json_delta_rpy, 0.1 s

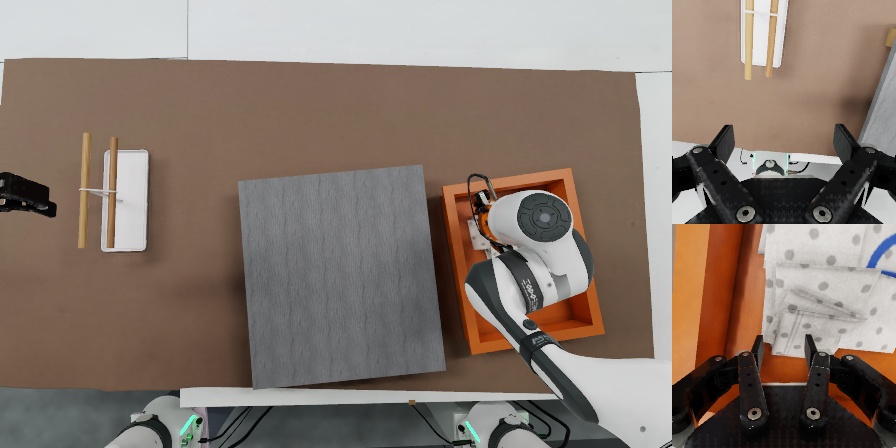R 513 -351 44, 8 -16 -98, -92 -38 -1, 46. L 485 447 352, -18 -5 -98, 15 -99 2, 88. Camera 433 -1 884, 9 -1 -100, 1 -100 1

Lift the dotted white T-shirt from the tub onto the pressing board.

{"right": {"position": {"x": 1.1, "y": 1.3, "z": 0.1}, "rotation": {"roll": 0.1, "pitch": -0.2, "yaw": 0.1}, "grip": 0.47}}
